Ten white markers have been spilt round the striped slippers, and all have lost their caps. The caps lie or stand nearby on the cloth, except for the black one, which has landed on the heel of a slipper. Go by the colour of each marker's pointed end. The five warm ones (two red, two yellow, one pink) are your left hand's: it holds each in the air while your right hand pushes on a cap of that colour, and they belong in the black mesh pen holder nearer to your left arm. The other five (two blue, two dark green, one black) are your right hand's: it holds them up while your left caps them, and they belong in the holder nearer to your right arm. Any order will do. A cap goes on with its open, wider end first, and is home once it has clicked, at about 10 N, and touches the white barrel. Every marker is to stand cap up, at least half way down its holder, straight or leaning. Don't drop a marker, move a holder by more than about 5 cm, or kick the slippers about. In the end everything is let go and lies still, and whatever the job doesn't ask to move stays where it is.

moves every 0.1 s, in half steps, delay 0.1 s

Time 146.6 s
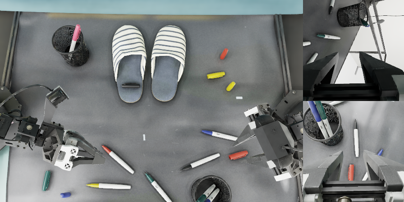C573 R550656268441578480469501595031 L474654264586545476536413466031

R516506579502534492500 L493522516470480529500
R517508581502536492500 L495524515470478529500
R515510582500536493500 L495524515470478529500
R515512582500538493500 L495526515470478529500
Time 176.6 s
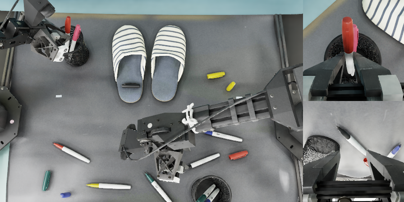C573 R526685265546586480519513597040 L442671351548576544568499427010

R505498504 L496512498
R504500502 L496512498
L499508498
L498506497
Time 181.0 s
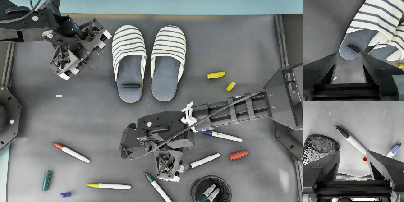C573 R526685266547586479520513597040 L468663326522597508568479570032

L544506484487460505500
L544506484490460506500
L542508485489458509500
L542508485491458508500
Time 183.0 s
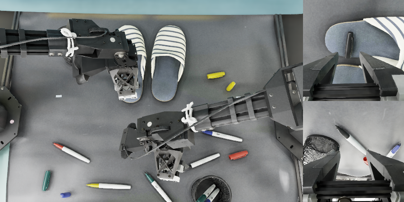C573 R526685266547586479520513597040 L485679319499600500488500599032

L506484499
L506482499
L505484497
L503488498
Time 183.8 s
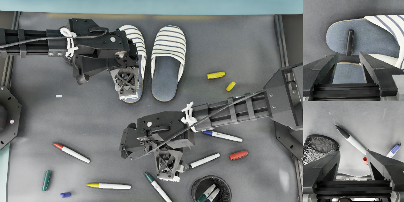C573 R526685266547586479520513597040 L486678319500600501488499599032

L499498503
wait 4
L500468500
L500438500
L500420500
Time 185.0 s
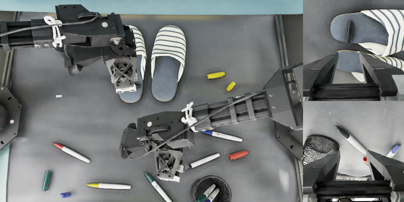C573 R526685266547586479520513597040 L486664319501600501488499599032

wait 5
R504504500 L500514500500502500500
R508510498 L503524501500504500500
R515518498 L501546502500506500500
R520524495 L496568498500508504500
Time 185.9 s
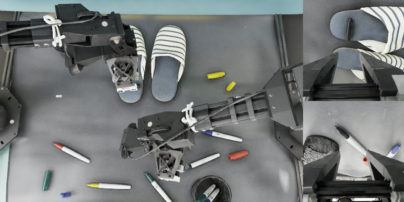C573 R527685266547586479520513597040 L487664319503600501488499599032

R525528495 L494586497499510505500
R527528491 L492590498499510505500
R520518491 L490568499499508505500
R517514490 L489560497499506505500
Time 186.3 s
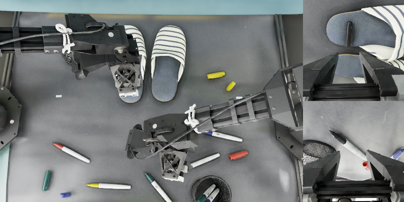C573 R530690266547586479521512597040 L488674320503600501493499600032

R517514493 L489558497499506505500
R517514493 L487560498499506505500
R512508493 L486546496499504505500
R510506494 L486542496499504505500
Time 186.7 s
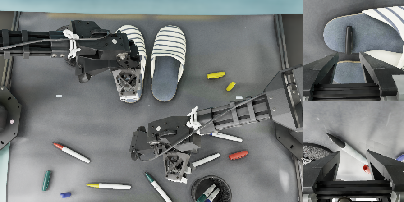C573 R532693265547585479521512597040 L488681319503600501495499600032

R510506494 L486540496499504505500
R512506493 L486540499499504505500
R510504494 L487538498499504505500
R509506492 L489538497499504505500
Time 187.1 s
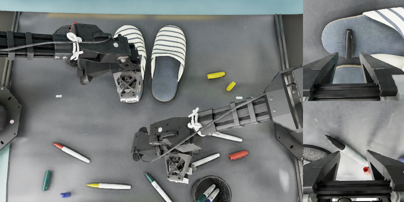C573 R533694265547586479521512597040 L488685319503600501496499600032

R509510492 L489536497499502505500
R511512491 L489536497499502505500
R509508492 L489530497499502505500
R510506494 L487524498499502505500
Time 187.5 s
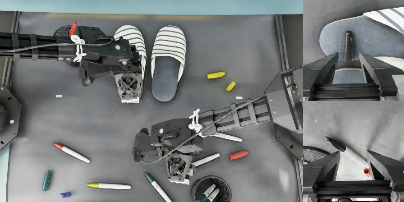C573 R533695264547586479521512597040 L488687320503600501497499600032

R510506494 L486520496499502505500
R509508495 L485520497499502505500
R509506495 L485520497499502505500
R509506495 L486518496499502505500
R508506493 L490514499
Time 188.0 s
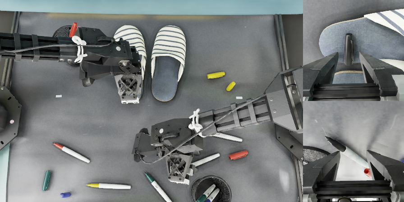C573 R533695264547586479521512597040 L488689319502600501497499600032

R509506495 L495508499
R508506493 L496504500
R509506495
R509506495
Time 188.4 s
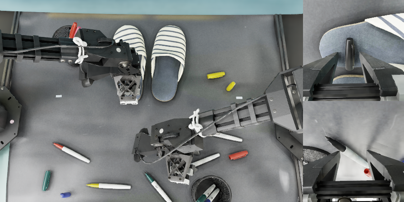C573 R533695264547586479521512597040 L487690319501600501498499600032

R509506495
R509506495
R509506495
R509506495
R506506494499500498460 L500500500501500502468
R509506495499500498460 L500500500501500502468
R509506495499500498474 L502500499500500500482
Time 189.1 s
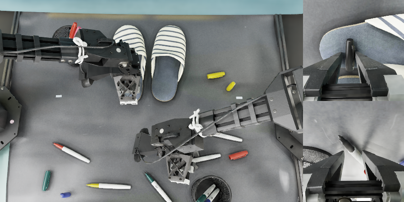C573 R534696264547586479521513597011 L486691319501600501498499600011

R507504496499500498490 L503498501500500500490
R503502498500500500490 L503498501500500500490
R503502498500500500490 L503498501500500500490
R503504498 L503498501
R503504498 L504496502
R503504498
R503502498
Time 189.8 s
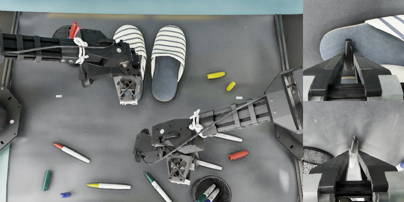C573 R534696264547586479521513597010 L486691319500600500498500600011

R503504498
R503504498
R503504498
R503504498
R503504498
R503504498
R503504498
R503504498
R503504498
R503498498 L500494500
R502494499 L499486498
R500486500 L501472497501508495490
R499478503499502498491 L503458498503518489490
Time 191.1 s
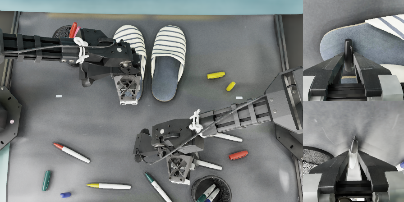C573 R534696264547586478521513597010 L486690319500600500499500600011

R495468503498502504491 L504446495505528481490
R489462504499500510491 L499444494508536477490
R484456505497498518491 L498444489509540476490
R482456506497498523491 L498444485510540478490
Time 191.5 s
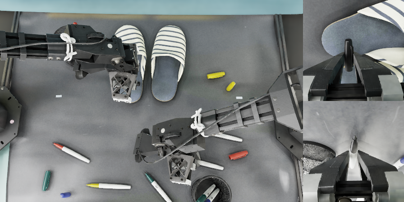C573 R534692263546586478520514597010 L487682319511599503520495598011

R485458506498496524491 L498446480510540478490
R483458507498496524491 L497448479513540479490
R484458505498496524491 L496452477513542479490
R484460505498496524491 L495452475513542479490
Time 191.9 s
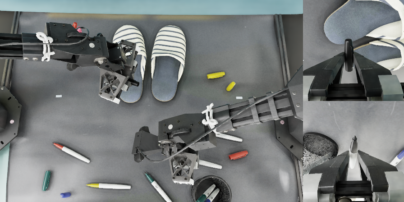C573 R532688264537590478516518597010 L487674317523597505540486591011

R484460505498496524491 L497452474515540478490
R481460504500496523491 L497452474516540479490
R483462503500494523491 L497456471517540481490
R483462503500494523491 L497458471517540481490
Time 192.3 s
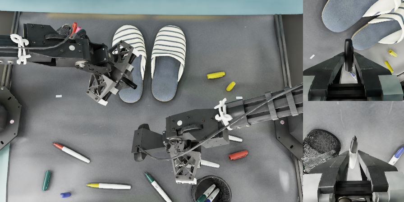C573 R529683264526594477512520597010 L487666313536593506559472576010

R483460498498494524491 L496458470519540480490
R483462498498494524491 L497458467519540480490
R482460497501494525491 L496460465520540479490
R481462495501494525491 L497462467520540479490
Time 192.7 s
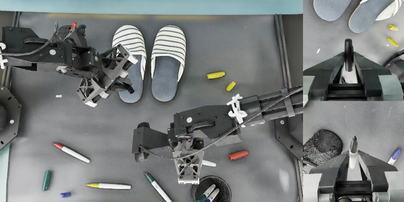C573 R527678264515596477506522597010 L487659309548588506571457556010

R482462497501494525491 L499462466521538481490
R481464495500494523491 L499462466521538481490
R481464495500494523491 L498462464523538480490
R480462493501494525491 L498464464523538480490
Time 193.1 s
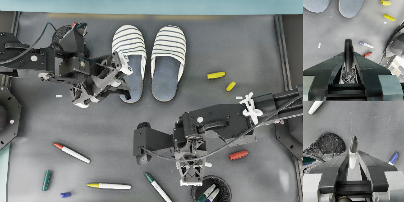C573 R524673263504597478500522597010 L487652303559581505576443532010

R480462493501494525491 L497466463525538479490
R480464493501494525491 L500468463525536479490
R480464493501494525491 L499470462525536479490
R480464493501494525491 L499468462525536479490
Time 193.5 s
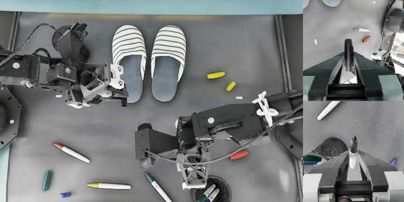C573 R521669262493597478494522597010 L487646298569572501572431506010

R479464491501494525491 L500468461526536478490
R478464490501496525491 L499468459526534478490
R476466491501496525491 L499470459528534477490
R477466492500496523491 L499472459528534477490
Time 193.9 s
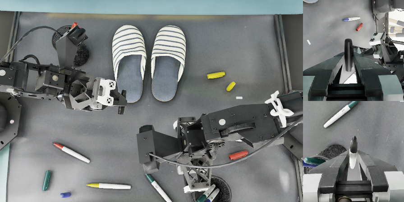C573 R518664260481596478488520597010 L487640292577563497562424480010

R477466492501494522491 L501472458528532477490
R476464491502494524491 L501474458528530477490
R477464488501494525491 L501474458529530474490
R477466488501496525491 L501474458531532473490
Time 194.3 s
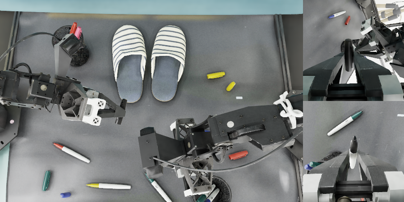C573 R515660259471593478483518597010 L487635285584553492545422456010

R475464489501496525491 L500474456531530473490
R475466489501496525491 L500474456529528474490
R475466489501496525491 L501476453530528471490
R475466489501496525491 L502476455531526470490
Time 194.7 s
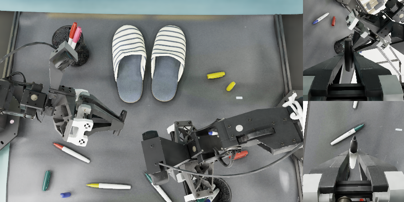C573 R511656257460589477478515596010 L487630278590542485523427436010

R473466490501496525491 L503476454531526470490
R473466490501496525491 L502476452531524470490
R474466487501496525491 L502478452530522469490
R474468487501498525491 L502484452529520470490
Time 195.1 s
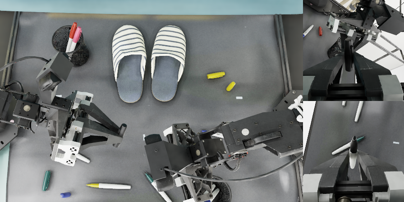C573 R507653255450584477474512596010 L488624271593528478500439421010

R474466487501498525491 L505488453529518470490
R474466487500498523491 L507490452529518470490
R472464488498498524491 L509492451530518469490
R471464489498498524491 L509492451529516467490
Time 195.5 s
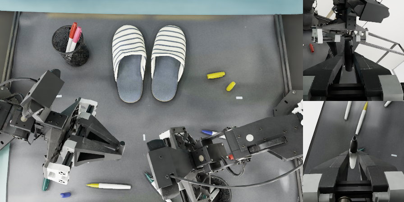C573 R504649252441577476471508595010 L489620263595515471480457412010

R472468488498498524491 L510494450529514467490
R473468490500498523491 L511498455527512471490
R480474493498498517491 L508502465519508477490
R483480494499500514491 L510502473516506479490
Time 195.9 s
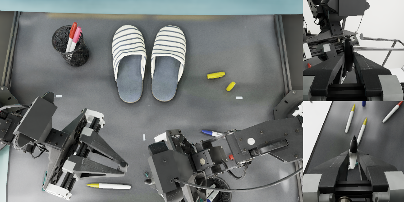C573 R500646251433570475469505595010 L491618256594502466467478408010

R484482496499500514491 L511502475516504479490
R484482496499500514491 L512502477514504480490
R484482496498500513491 L509500476512504481490
R485484495498500513491 L511500482511502482490
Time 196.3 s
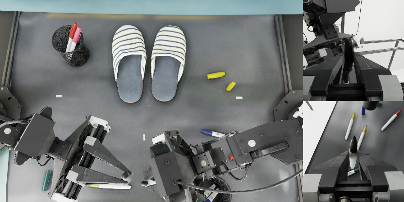C573 R497644250429566475468503595010 L492619253593495464463491407010

R485486495499500510491 L513500483511500482490
R485488495499500510491 L514500485511500482490
R488492495498500508491 L509498488506500487490
R490494499 L504496491502500492490
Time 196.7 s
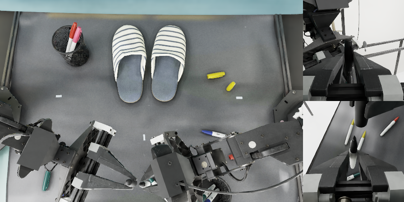C573 R496642249426562474468501595010 L494620251592490463463502407010

R493498500 L502494492
R493498500 L500496493
R493498500 L501496495
R493498500 L501496495
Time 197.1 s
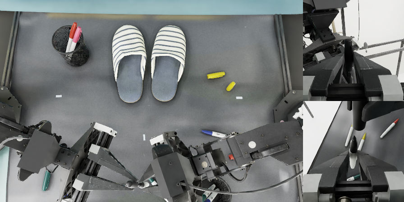C573 R496642249425561474468501595010 L494620250592489463463503407010

R496498500 L502496496
R496498500
R496496500
hold
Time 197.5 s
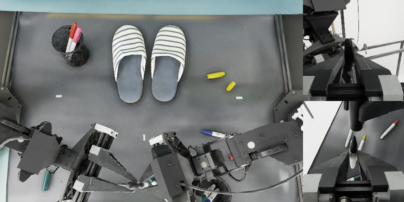C573 R495642249425560474468501595010 L495619250592488463463503407010

R498496501
R498496501
R498496501
hold
hold
R499496498
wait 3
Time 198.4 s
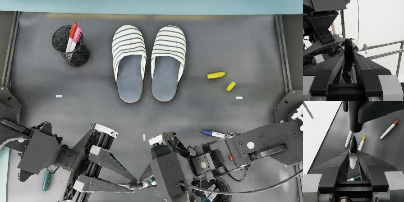C573 R495642249425560474468501595010 L495619250592487463463503407010

hold
L502502499498502508490
L504504500496502514490
L503506501498500513490
L500502504
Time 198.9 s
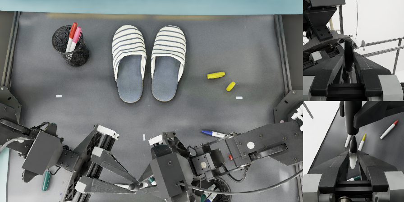C573 R495642249425560474468501595010 L495621249592492462462500408010

L498498504
L498496504
L498496504
L497498502
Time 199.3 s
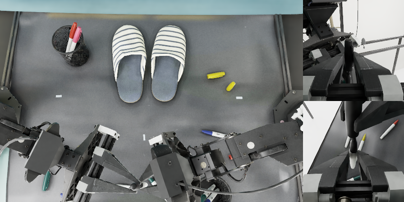C573 R495642249425560474468501595010 L496622249592493462462499407010

L498498504
L497496502
L497498502
L497498502
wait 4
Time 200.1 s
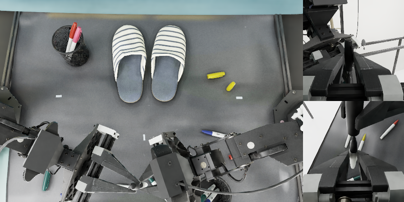C573 R495642249425560474468501595010 L495621249592493463462499407010

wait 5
L500500500
L501500502
hold
L501502502
L501504502
hold
L503504501
L503508501
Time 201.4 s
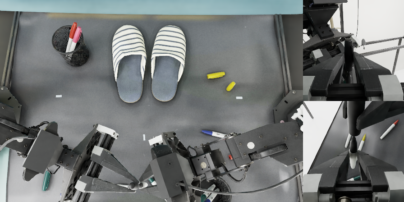C573 R495642249425560474468501595010 L495621250592493462462499407010

L503514501
L503520501
L504528500
L504536500
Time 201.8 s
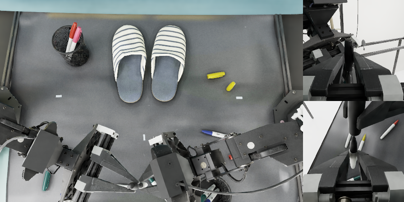C573 R495642249425560474468501595010 L495622250592492462462499407010

L506540499
L506538499
R499500503 L506538499
R500498500 L505538501
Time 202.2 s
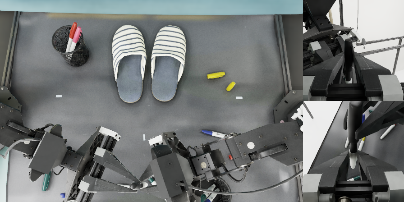C573 R495642249425560474468501595010 L495625249592491462462499407010

R500496500 L504538500
R498492501 L504540500
R500492500 L502538499
R498490501 L502536499
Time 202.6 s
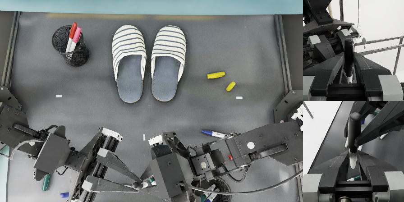C573 R495642249425561474468501595010 L496629249592490463462500407010

R498488501 L502540499
R498490501 L503534501
R498490501 L503532501501500506490
R498488501 L503530501502500508490
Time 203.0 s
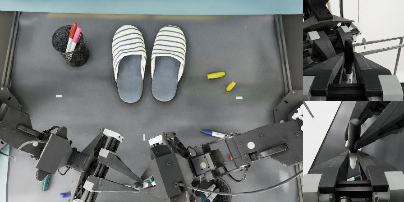C573 R495642249425561474468502595010 L496630249592489463462500407010

R497488502 L500530500502500508490
R497488502 L500528500502500508490
R498488501 L500528500502500508490
R498488501 L500526500501500506490
R497488502 L500520500
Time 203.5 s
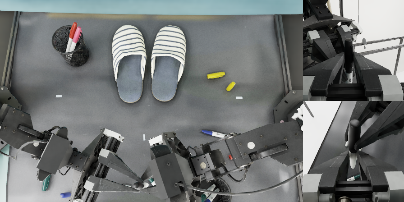C573 R495642249426562474468502595010 L496630249592489463462500407010

R498490501 L500520500
R497490499 L500520500501500506490
R497490499 L500520500501500506490
R498492501 L500520500501500506490
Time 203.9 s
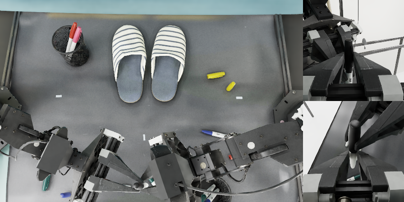C573 R495641249425561474468502595010 L496630249592489462462500407011

R500494500 L500520500501500506490
L501514502
R500496500 L501514502
L500516500
R500496500 L500514500
L500514500
L501518502
L500514500
L500514500
R500496500 L500514500
L500514500
L500494500
L498476501
L498482501
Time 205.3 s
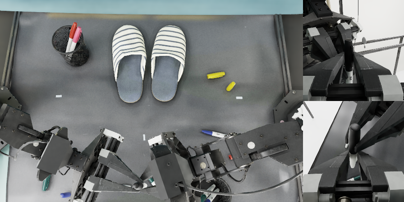C573 R495640249424560474468501595010 L496630250592491462462500407011

L500486500
R503508498 L501494497
R503508498 L501492497
R503506498 L501494497
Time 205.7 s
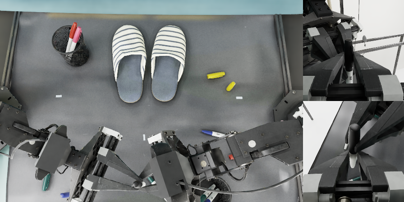C573 R494640250424559474468501595010 L496629250592493463463500407011

R503506498 L501494497
R503506498 L501494497
R503506498 L501492497
R502504499 L499494498
